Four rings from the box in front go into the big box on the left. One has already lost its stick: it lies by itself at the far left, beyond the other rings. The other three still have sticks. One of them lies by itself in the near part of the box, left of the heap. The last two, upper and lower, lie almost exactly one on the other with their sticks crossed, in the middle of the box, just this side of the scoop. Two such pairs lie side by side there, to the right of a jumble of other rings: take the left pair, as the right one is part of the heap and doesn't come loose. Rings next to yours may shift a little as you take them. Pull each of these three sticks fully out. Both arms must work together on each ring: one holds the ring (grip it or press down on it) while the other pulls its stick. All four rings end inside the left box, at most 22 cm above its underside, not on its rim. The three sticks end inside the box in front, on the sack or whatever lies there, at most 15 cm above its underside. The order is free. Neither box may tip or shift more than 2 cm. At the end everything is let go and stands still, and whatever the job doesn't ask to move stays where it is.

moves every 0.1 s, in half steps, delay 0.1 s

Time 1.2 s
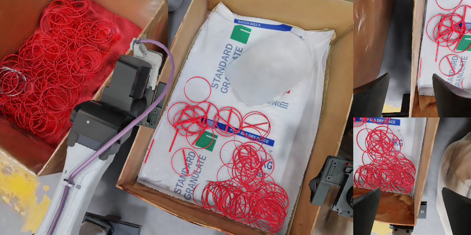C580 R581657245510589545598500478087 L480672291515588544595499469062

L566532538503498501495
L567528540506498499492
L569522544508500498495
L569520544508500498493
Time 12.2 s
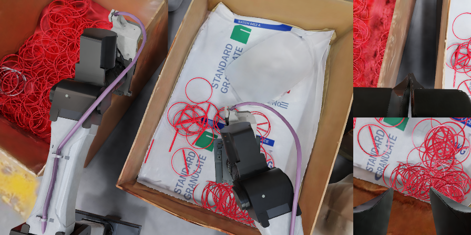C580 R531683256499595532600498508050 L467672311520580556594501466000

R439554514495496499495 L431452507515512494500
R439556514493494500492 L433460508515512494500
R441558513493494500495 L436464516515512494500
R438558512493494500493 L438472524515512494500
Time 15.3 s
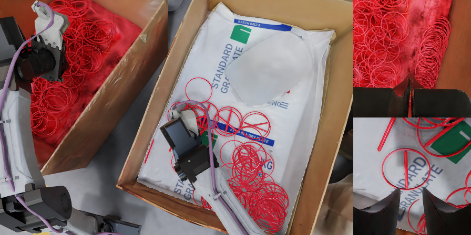C580 R507718262497597524598498521031 L427683321525580555593497462000

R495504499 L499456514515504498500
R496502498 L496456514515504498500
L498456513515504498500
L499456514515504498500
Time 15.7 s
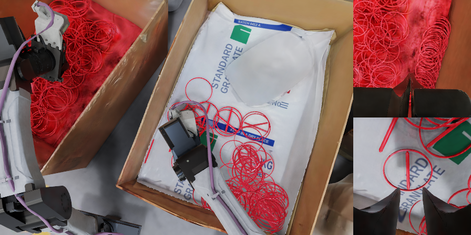C580 R507718261496597524598499521031 L427683321525580555593497462000

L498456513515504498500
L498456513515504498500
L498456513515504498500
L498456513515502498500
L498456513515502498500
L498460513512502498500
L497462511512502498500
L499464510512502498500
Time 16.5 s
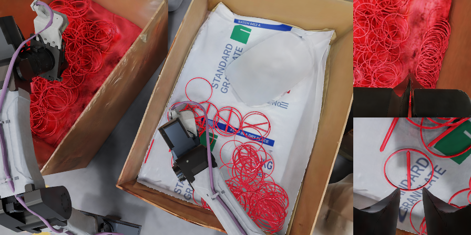C580 R506718261496597524598499521031 L427682322525579556592498462000

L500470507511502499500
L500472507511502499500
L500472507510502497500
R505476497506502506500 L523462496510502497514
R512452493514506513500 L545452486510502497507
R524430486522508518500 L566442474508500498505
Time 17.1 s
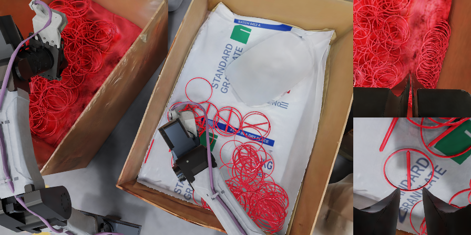C580 R507720260496597523598499520031 L427681322525579556592497462008

R532406488530512524500 L581430465509500500500
R546416483533512525500 L583422460512498500500
R559440478529514523500 L578426455509494500500
R564464468524514521500 L573436454506492499508
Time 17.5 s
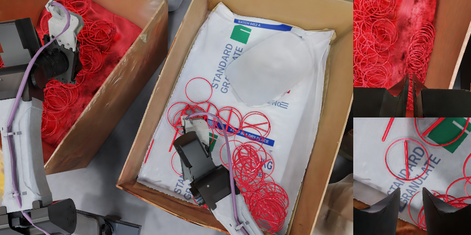C580 R513709256486591539598509516031 L440674318527577557592498460005

R564474466523512519500 L572442457504492500508
R560476468523510519500 L571444455504492500508
R555476471522508518500 L571442455506492499500
R534478483516504512500 L572446457506490499506
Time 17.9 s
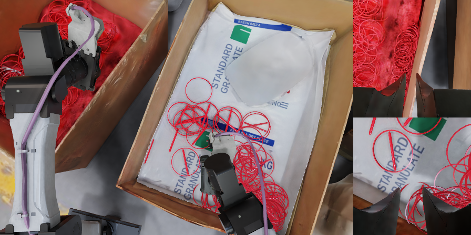C580 R522708251481585549598516510031 L451670313527578557592498460015

R515482494508500507500 L573450458506490499500
R505486501506498503500 L574464465504490500505
R506488503505500501500 L574472469504490500500
R507486505505500501500 L574486476504488500500
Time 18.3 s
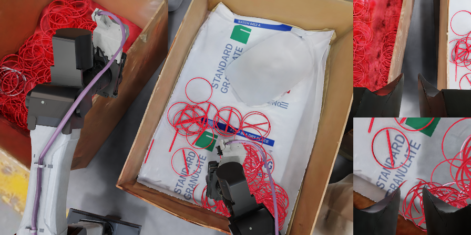C580 R524707249479583551598519509031 L465666308526578556592498460021

R507484505507500500500 L571494483504488500500
R507484505507500500500 L567504492506488499500
R507484505507500500500 L563514501504488500500
R507484505507500500500 L560528505503488501500
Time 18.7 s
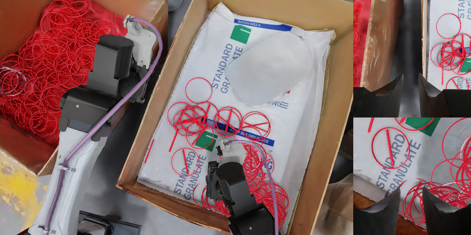C580 R524708249478583551598520509031 L479669306525578557592498461022

R507484505507500500500 L561538509501490502500
R507486505 L560548512497490502500
R506492503 L560550512497490502500
R503498501 L561546514498490501500
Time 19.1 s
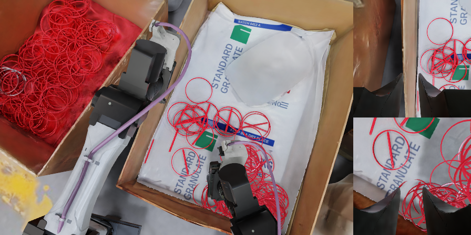C580 R524706249478582553598520510031 L490676308524579556593499463022

L562544511501492502500
L563544513501492502500
L563546513499492503500
L563546513498492501500
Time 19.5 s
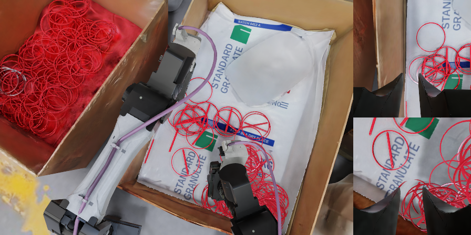C580 R525706249478582553598520510031 L502687309521581554593500464022

L565538518502492499500
L569524525505492497500
L573514527510492497500
L575514526510492497500
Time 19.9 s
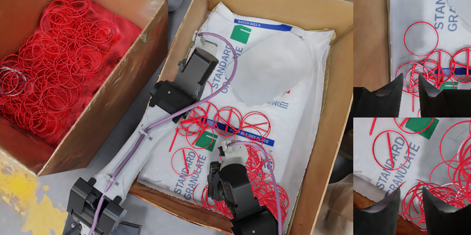C580 R525706249478581554598520510031 L512698311519584551594501465022

L574518525508492498500
L572522526507492496500
L568524526507492496500
L547508522507492496500
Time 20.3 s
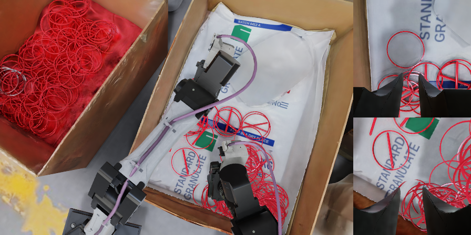C580 R525706249478581554598520510031 L522707313517585551594501466022

L533508518509494495500
L526508517510494494500
L521514513509496495500
L514524501
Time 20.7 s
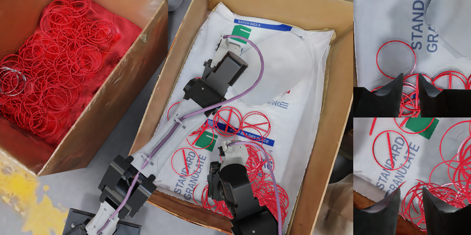C580 R525706249478581554598520510031 L526709316519583553594500467022

L509532495
L507528496
L505522497
L503520498
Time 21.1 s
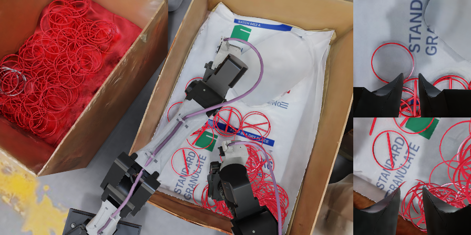C580 R525706249478581554598520510031 L527714316519583553594500467022

L505520497
L503520498
L503520498
L503514498
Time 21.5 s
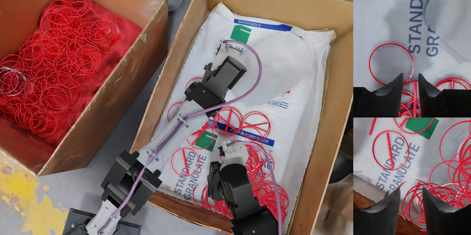C580 R525706249478581554598520510031 L527717316519583553594500467022

L503508498
L505504497
L506502499
L503502498
L504500500
L506500499
L504500500
L506500499
L506500499
L506500499
L506500499
L506500499
L504500500
L506500499
L506500499
L506500499
L506500499
L504500500
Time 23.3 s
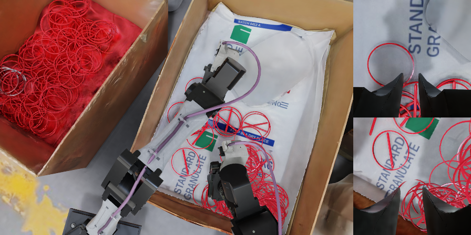C580 R525706249478581554598520510031 L527718315518583553595500467022

L504500500
hold
hold
hold
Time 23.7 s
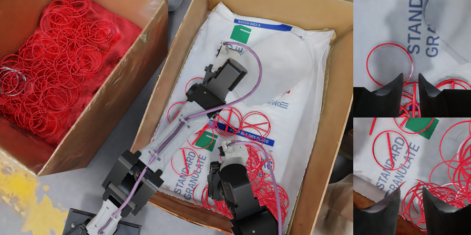C580 R525706249478581554598520510031 L527718315518582554595500468022

hold
hold
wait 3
L499530498499500503500
L498554497498498504500
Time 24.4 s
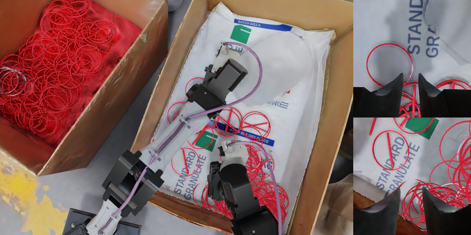C580 R525706249478581554598520510031 L528719316518582554595500468022

L495568491494498506500
L495554491494500506500
L497536495
L499524498498500501500
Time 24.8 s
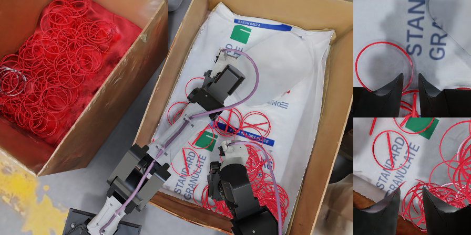C580 R525706249478581554598520510031 L527729314515584552595502469022

L498524497
L498526497
L495532496
L493538492496500505500
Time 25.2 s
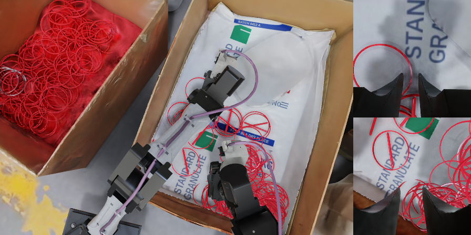C580 R525706249478581554598520510031 L527730315516583553595502469022

L491542489494500506500
L491548489493500504500
L492548491495500503500
L493550492
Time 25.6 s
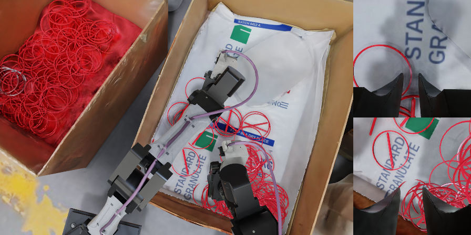C580 R525706249478581554598520510031 L528730315516582555595502469022

L492550491493500504500
L492550491493500504500
L491550489491500505500
L490550487491500505500
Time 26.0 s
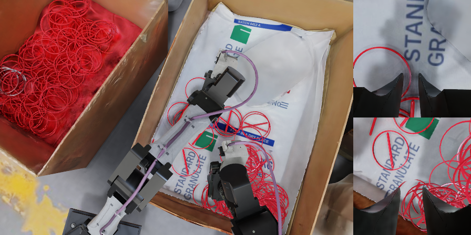C580 R525706249478581554598520510031 L528730316516581556595502469022

L490550487491500505500
L490550487491500505500
L490550487489500504500
L490550487489500504500
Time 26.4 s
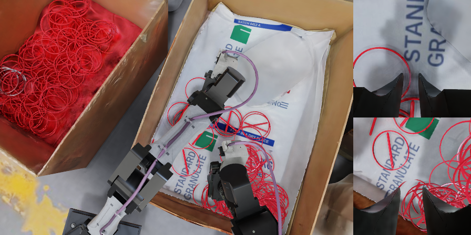C580 R525706249478581554598520510031 L528730316516581556595502469022

L490550487489502504500
L490550487489502504500
L490550487489502504477
L490550487489502504477
L483550487490500506491
L480550486489500509500
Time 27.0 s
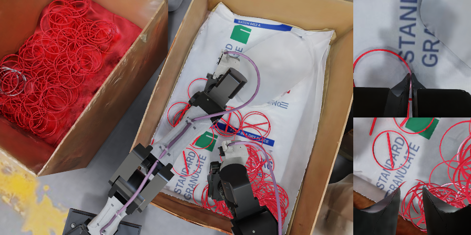C580 R525706249478581554598520510031 L530730316518580557595501469002

L480550486489500509500
L479550487489500509500
L479550487489500509498
L479550487489500509498
L484534493491500505498
L488518500495500503498
L496490505499500498498
L501462511504500495498
L502458512506500494498
L504430516508500491498
L505400518512500489498
L506382519514500485498
L504356516516500484498
L500336512516502484498
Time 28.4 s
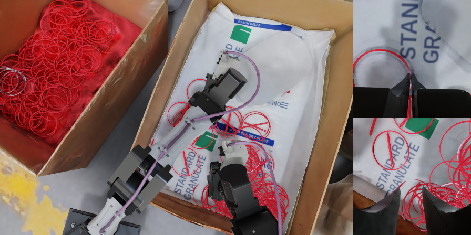C580 R525706249478581554598520510031 L529728314518581556595501469002

L502354515516502484498
L504368516516502484498
L493374504512502489498
L482368492511502491498
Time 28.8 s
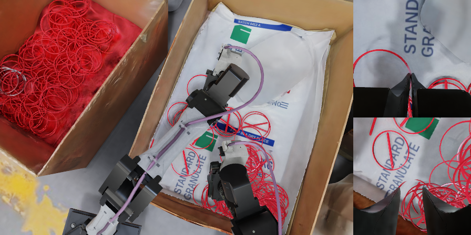C580 R525706249478581554598520510031 L528716314519580557595500469002

L480348493514502488498
L488360502517502486498
L485362502515504487498
L476368495513504490498
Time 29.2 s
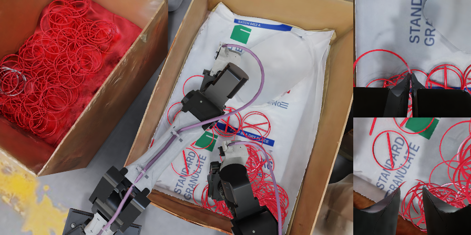C580 R525706249478581554598520510031 L525705310519580557595500468002

L469362490511504491498
L462352494514504488498
L451348496515504487498
L462374501515504487498
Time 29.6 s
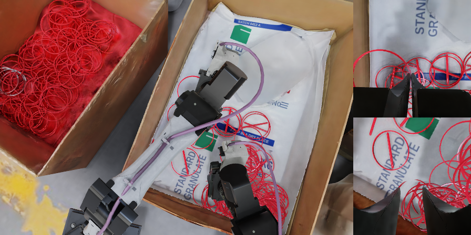C580 R525706249478581554598520510031 L520695306518581556595502468002

L455388502514504488498
L446398499510506490498
L428402500510506490498
L423400502512506489498
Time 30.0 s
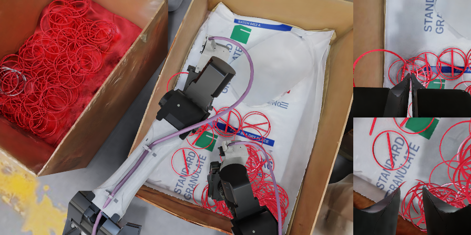C580 R525706249478581554598520510031 L512684307519579558595501468002

L417414499509506492498
L415436496506508494498
L413452497502510496498
L413456497502510496498
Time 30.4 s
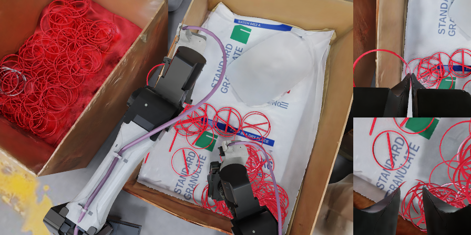C580 R525706249478581554598520510031 L500677308519577561595501469002

L415452496505512497498
L418450494507512496498
R481498511489496493500 L417448492507512496498
R462496522478494485500 L417450492507512496498
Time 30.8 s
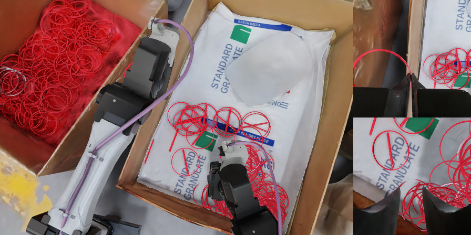C580 R525706249478582553598519510031 L486675310518578560595502469002

R441490538470492480500 L418452494507512496498
R431484549473492476500 L421454495507512496498
R431482553475494477500 L422458496507514496498
R431486553474494475500 L423458498509514495498
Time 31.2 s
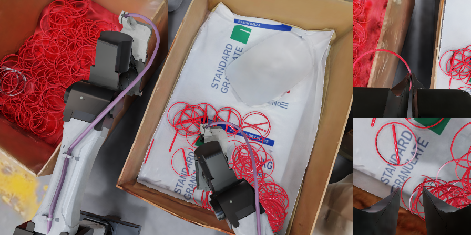C580 R515705253487594531599509514031 L470674312518579558595502468002

R436502550478496478500 L423458502510514494498
R437520547483496482500 L426458503510514494498
R458546531490498487500 L428462507510514494498
R475564521498500492500 L431466512512514493498
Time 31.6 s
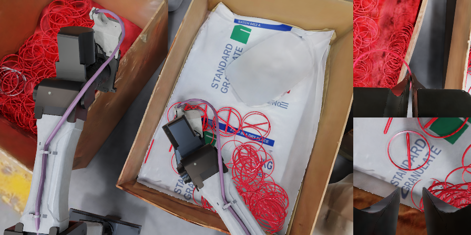C580 R507707259495598519598502517031 L457674313519580557595501468002

R488568511 L433470520513514495498
R499574498499502494500 L433480524510514494498
R503562489493502492500 L434488529509514495498
R503542489492502491500 L435492528509514495498
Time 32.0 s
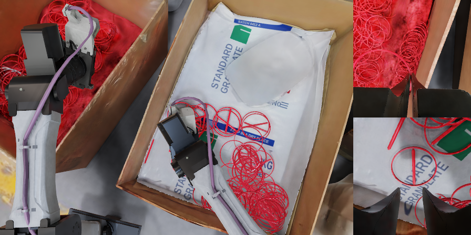C580 R505716261495598520598502518031 L443675317520579558594500467002

R500526493496502493500 L459484521511512496498
R500520496497502495500 L466478517511512496498
R500520496496502493500 L467474519513512495498
R500518496496502493500 L462476522513510495498
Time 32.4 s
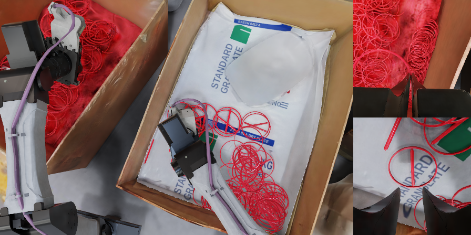C580 R505717261495598520598501518031 L436678319522579557594500465002

R500518496497502495500 L469478518511508496498
R500518496497502495500 L477476516511508496498
R500518496496502493500 L481470515511508496498
R500518496496502493500 L480468514511508496498
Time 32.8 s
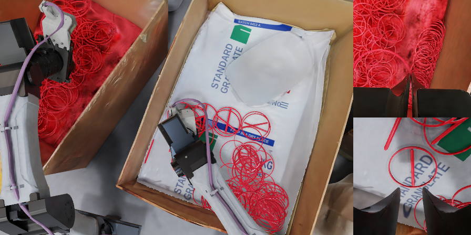C580 R505717261495598520598501518031 L431680321523579557593499464002

R500518496497502495500 L481470511511508496498
R500518496497502495500 L483472510511508496498
R500518496496502493500 L483474510511506496498
R500518496496502493500 L481472511511506496498
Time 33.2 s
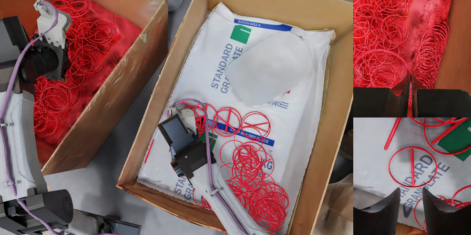C580 R505717261495598520598501518031 L428681322523579557593499463002

R500518496497502495500 L487470510511506496498
R500518496497502495500 L492468509511506496498
R500518496496502493500 L495466507511506496498
R500518496496502493500 L495466507511506496498
